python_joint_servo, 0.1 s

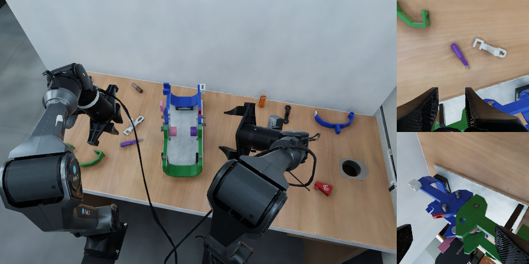R joints -30 84 -41 63 63 11, 297 -107 140, 47 66 -59, -78 0 -63, 90. L joints 18 76 -55 -14 67 -65, 249 193 144, 21 -16 -97, 98 -1 21, 30. Camera -178 -117 807, 56 11 -82, 20 -98 1
right.servo_j([-0.517, 1.470, -0.713, 1.104, 1.101, 0.199])
right.gripper.move(0.090)
left.servo_j([0.311, 1.321, -0.966, -0.237, 1.175, -1.130])
left.gripper.move(0.030)

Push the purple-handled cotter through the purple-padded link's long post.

right.gripper.move(0.091)
left.servo_j([0.352, 1.423, -0.957, -0.265, 1.125, -1.276])
left.gripper.move(0.029)
